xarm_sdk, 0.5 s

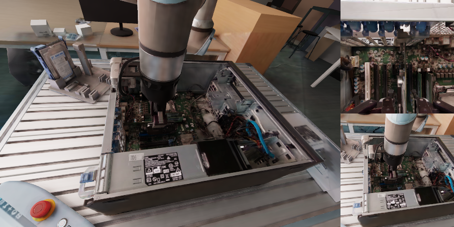R 460 -114 108, -7 0 -100, -100 2 7, 29. Camera 693 -158 410, -63 23 -75, 20 97 13
arm.set_servo_cartesian([459.7, -113.8, 108.0, 175.9, -0.2, -91.2])
arm.set_gripper_position(280)

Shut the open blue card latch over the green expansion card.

arm.set_servo_cartesian([461.4, -114.1, 120.2, 175.9, -0.1, -91.2])
arm.set_gripper_position(2)
